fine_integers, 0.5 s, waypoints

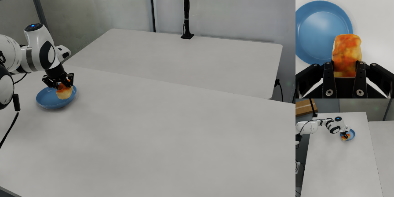R 663 327 89, 21 12 -97, 51 -86 0, 42. Camera -23 -612 761, 67 47 -57, 52 -85 -10
66307,32652,8908,-29498,-8094,-3602,4198

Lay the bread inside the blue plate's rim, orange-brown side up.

68037,39508,8178,-27684,-12245,-3360,291
